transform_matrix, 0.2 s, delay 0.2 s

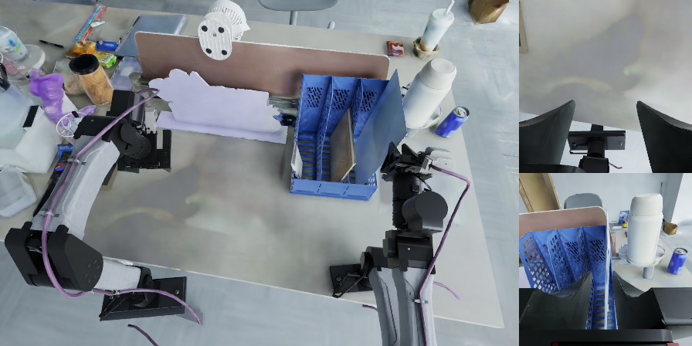R 240 -358 289, 95 -21 22, -19 -98 -9, 27. L 296 262 188, 39 -1 -92, -4 -100 0, 83. Camera -143 -6 874, 50 -2 -86, -7 -100 -2
right matrix: -0.239 -0.190 0.952 0.240 -0.046 -0.977 -0.207 -0.358 0.970 -0.093 0.225 0.289; gripper: 0.027
left matrix: 0.919 -0.044 0.391 0.296 -0.042 -0.999 -0.014 0.262 0.392 -0.003 -0.920 0.188; gripper: 0.083

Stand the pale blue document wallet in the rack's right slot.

right matrix: -0.309 -0.186 0.933 0.199 -0.019 -0.979 -0.202 -0.353 0.951 -0.080 0.299 0.357
left matrix: 0.919 -0.044 0.392 0.296 -0.042 -0.999 -0.014 0.262 0.392 -0.004 -0.920 0.188; gripper: 0.084
